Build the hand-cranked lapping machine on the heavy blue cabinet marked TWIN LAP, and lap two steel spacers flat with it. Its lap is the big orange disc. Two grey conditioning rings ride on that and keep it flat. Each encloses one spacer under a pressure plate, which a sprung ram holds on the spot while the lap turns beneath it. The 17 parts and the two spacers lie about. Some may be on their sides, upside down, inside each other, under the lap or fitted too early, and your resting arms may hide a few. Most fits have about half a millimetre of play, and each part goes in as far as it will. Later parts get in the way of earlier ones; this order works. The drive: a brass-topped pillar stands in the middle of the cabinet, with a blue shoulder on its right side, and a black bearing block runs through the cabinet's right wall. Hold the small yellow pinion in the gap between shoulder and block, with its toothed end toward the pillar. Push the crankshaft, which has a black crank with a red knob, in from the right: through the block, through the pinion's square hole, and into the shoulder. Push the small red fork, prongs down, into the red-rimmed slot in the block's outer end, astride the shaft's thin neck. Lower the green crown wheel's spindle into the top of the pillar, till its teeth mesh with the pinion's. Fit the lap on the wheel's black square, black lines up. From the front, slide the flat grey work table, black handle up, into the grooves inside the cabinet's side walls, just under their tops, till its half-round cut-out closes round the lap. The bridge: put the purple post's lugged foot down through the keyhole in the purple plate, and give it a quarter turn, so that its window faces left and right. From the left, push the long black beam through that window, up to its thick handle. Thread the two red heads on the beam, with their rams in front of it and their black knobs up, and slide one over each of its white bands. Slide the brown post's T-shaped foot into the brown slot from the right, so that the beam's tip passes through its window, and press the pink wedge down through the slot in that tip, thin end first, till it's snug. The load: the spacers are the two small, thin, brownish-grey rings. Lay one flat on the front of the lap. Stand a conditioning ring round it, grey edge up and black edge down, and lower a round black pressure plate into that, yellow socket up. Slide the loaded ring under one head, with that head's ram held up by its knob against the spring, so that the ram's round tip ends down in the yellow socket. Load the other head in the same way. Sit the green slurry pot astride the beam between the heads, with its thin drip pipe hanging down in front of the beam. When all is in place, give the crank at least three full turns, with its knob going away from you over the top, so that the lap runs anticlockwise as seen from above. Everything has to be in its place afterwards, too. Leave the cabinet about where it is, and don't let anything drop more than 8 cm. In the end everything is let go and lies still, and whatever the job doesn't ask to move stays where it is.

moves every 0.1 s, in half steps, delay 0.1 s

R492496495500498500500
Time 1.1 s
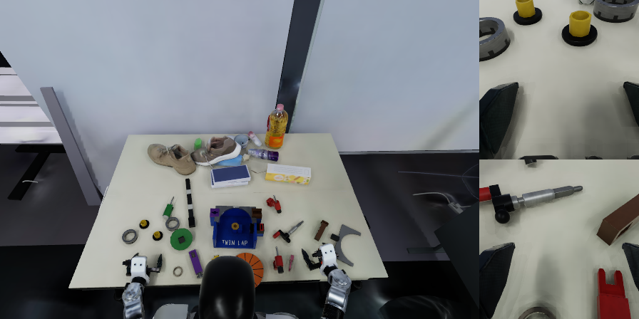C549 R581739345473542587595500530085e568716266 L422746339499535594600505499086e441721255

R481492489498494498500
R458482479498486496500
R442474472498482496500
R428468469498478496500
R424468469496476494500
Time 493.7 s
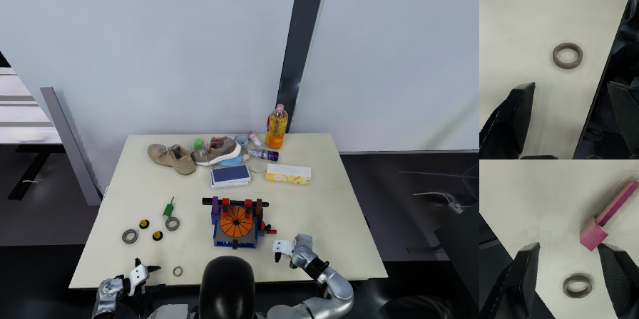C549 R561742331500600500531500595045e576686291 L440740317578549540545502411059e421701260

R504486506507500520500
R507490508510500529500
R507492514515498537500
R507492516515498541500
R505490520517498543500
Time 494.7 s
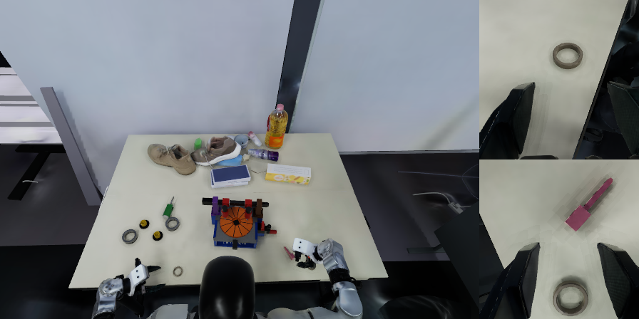C549 R566742333458590512531502595045e579687282 L440740317578549540545502411059e421701260

R507494510510500527500
R507494508507500520500
R504494506505500512500
R502494504504500506500
R498494502
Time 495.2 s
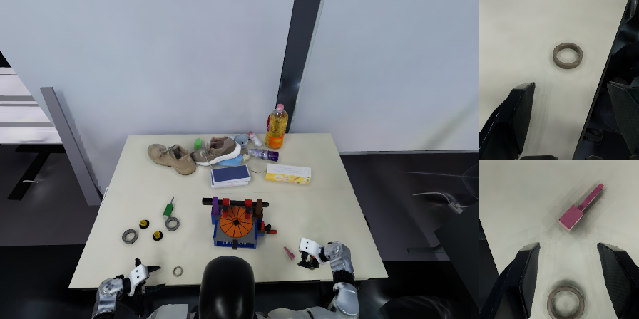C549 R567741334444581516531502595045e578690283 L440740317578549540545502411059e421701260

R498496502
hold
hold
R498496502
R498496502
R498496502
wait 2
R500496502500506498500
R498496502498512496500
R494494500493524492500
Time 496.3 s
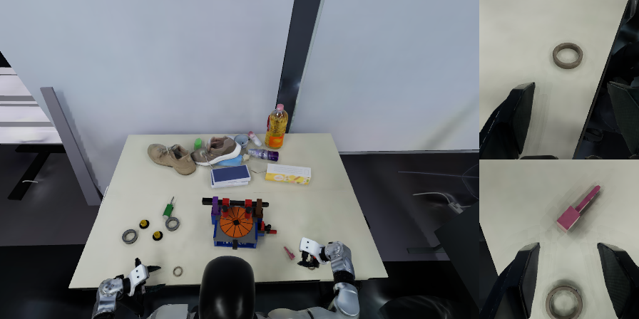C549 R567741334445581517532502595045e579690283 L440740317578549540545502411059e421701260

R492496499489532491500
R492494499487540489500
R488496499487542489500
R490496497487544487495
R490494499487546485495
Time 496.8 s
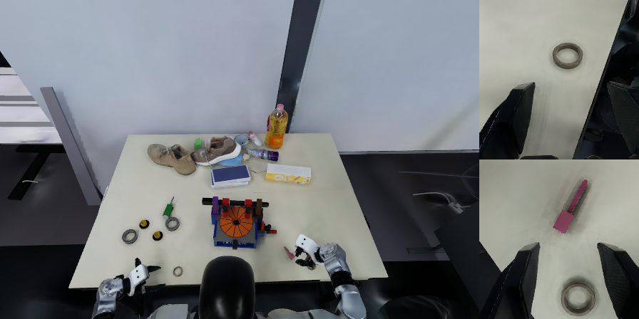C549 R566740335456587523553504585045e580685280 L440740317578549540545502411059e421701260

R492494499487546485495
R494494496485546485500
R496496494485544485500
R493496492485540487500
R497498492489530489500
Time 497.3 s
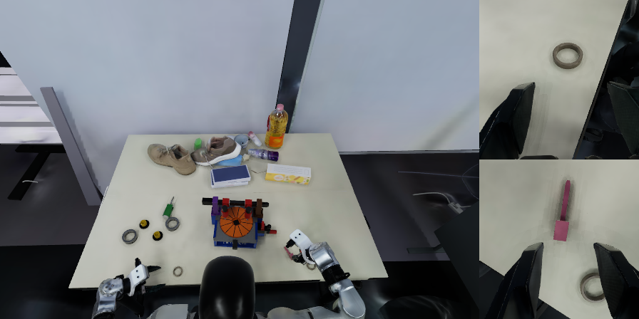C549 R564738335477593527580503560039e579683283 L440740317578549540545502411059e421701260

R500496494491522491500
R502496498496512494500
R500496500498506498500
hold
hold
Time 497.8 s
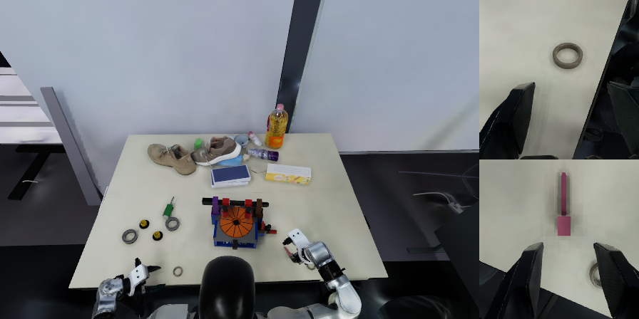C549 R563737334484596525587501550039e578685286 L440740317578549540545502411059e421701260

R500498504
R498498504
hold
hold
R498504504
R498510504502500502500
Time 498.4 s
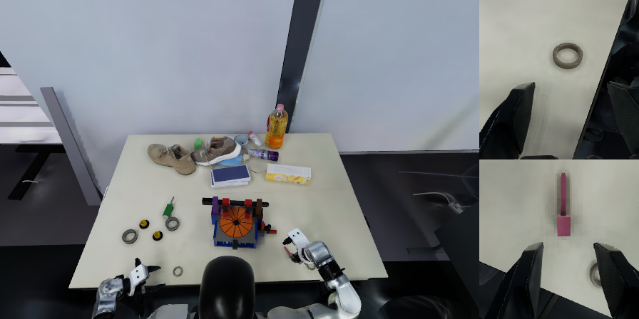C549 R563737334485596525587501549039e578686286 L440740317578549540545502411059e421701260

R496520506
R496526506
R495530508502500500500
R500530506
R502520506e500500502
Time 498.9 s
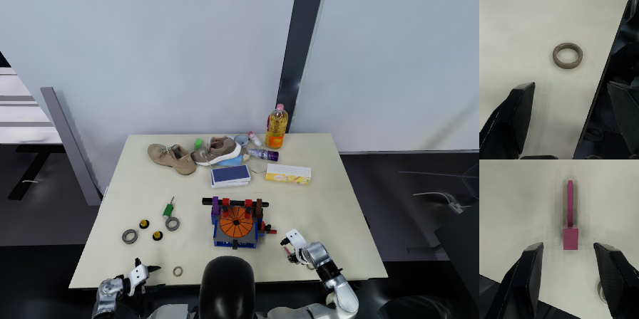C549 R561741335482595526587503549039e578688287 L440740317578549540545502411059e421701260

R504514504e500496502
R502514500
R500512498
R500506498
R500504498500500500461
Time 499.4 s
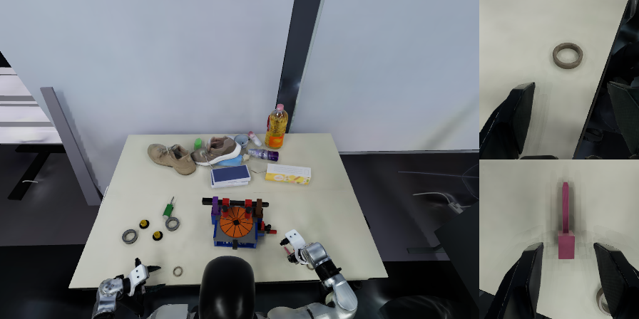C549 R561744336483595527587501549039e577688287 L440740317578549540545502411059e421701260

R500504498500500500461
R500504498500500500476
R500502498500498500490
R500502498500498500490
R500502498498498500490
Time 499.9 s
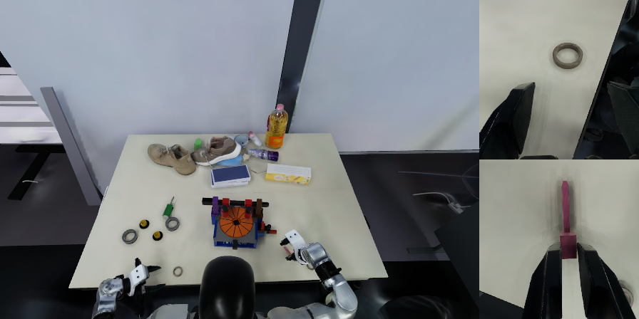C549 R561744337483595527587501549011e577688287 L440740317578549540545502411059e421701260

R502504496
R504504498
R504496500
R504490500
R504486498
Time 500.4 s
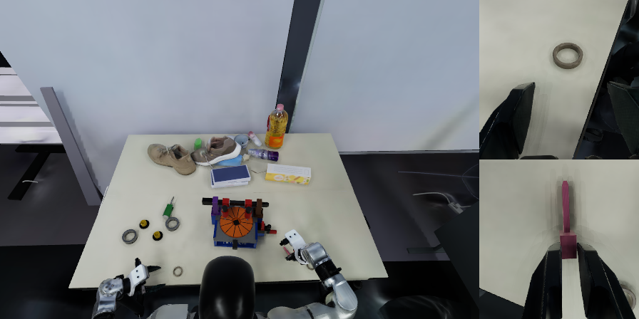C549 R561744336482595526587503549011e577688287 L440740317578549540545502411059e421701260

R502484498
R500488500
R498492500
hold
hold
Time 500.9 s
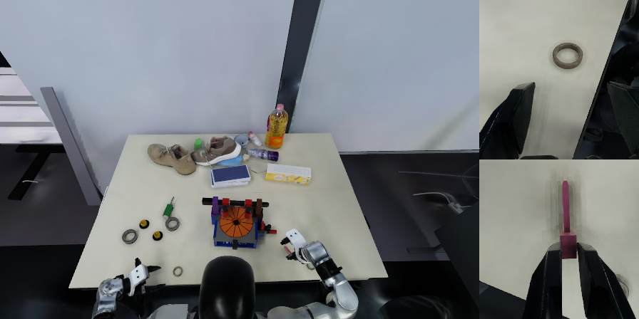C549 R562742336483595526587502549011e578687287 L440740317578549540545502411059e421701260

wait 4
R500500502506498496490
R498500502509496491490
R494500504517490485490
R492500507521486480490
R491498509526482476490
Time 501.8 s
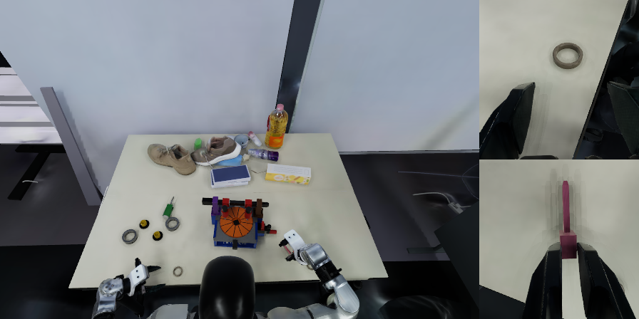C549 R561742336487595530586496552011e578687286 L440740317578549540545502411059e421701260

R489498511528480474490
R489498509530480472490
R489496511530480472490
R493496513532480470490
R493496513532480470490
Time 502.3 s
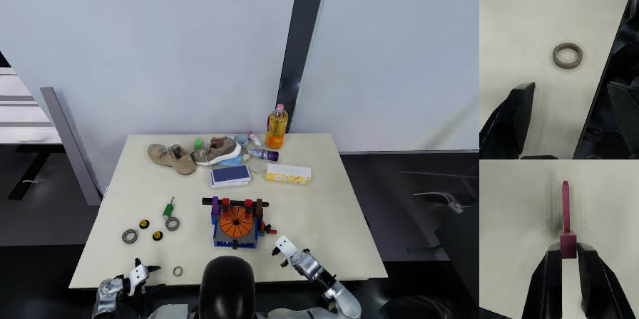C549 R559741338500587549573467560011e579689283 L440740317578549540545502411059e421701260

R491500509530480470490
R489500509530480472490
R489500509530478472490
R488500507530478470490
R486502507528480472490
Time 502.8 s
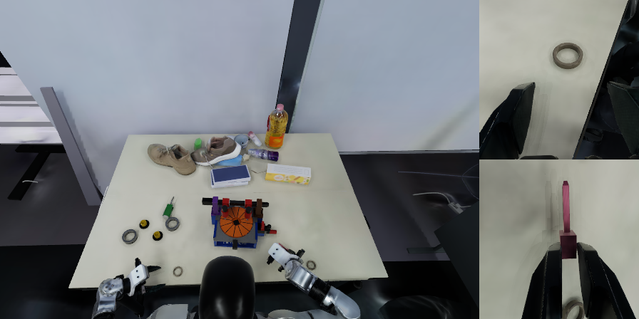C549 R558741340508575566556442559011e579692281 L440740317578549540545502411059e421701260

R486502505526480472490
R492506503521484478490
R492510501517488483490
R492518499509492491490
R496522498504496496490
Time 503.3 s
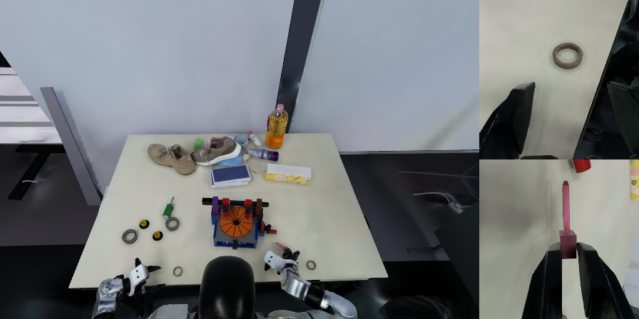C549 R556741342511559580536423552011e578695280 L440740317578549540545502411059e421701260

R500520496
R498516496
R498512496
R498508496
R498506494500498500514
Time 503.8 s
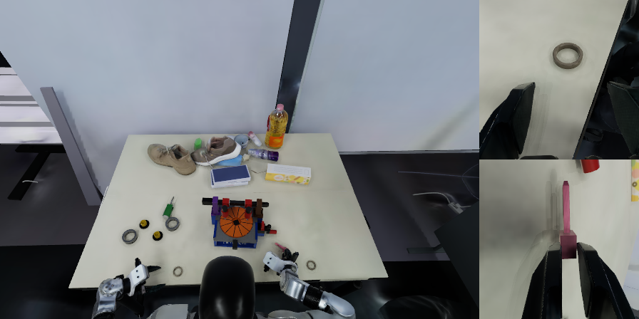C549 R556743342511558581535422552011e578697280 L440740317578549540545502411059e421701260

R496506494500498500512
R498506494500498498509
R498506496
R496506494
R496506496
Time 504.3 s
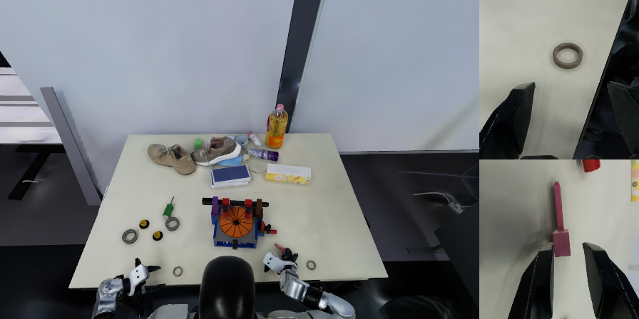C549 R556743342511558581535422552021e578697280 L440740317578549540545502411059e421701260

R496504496
R496504496
R496502494
R495500490
R493496484
R495494480
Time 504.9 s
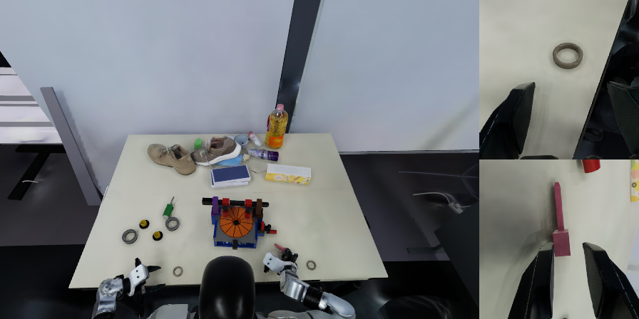C549 R556743342511558581534421551021e578696280 L440740317578549540545502411059e421701260

R494488476
R494482474
R494480474494498504509
R494480478491498511509
R499490484481496519507
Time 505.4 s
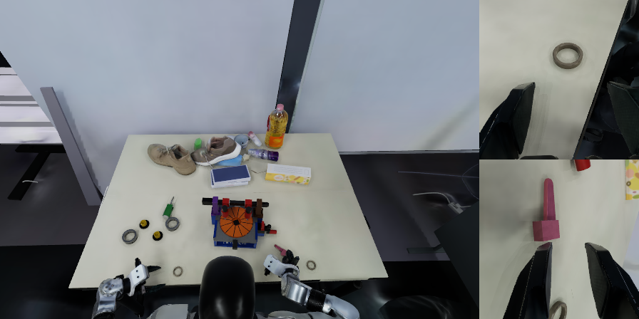C549 R556738338511559580535422552027e579693278 L440740317578549540545502411059e421701260

R495500492474492528500e507432485
R500508498470490534505
R498514500469490538500
R496518498467490540505
R500512500467492538500
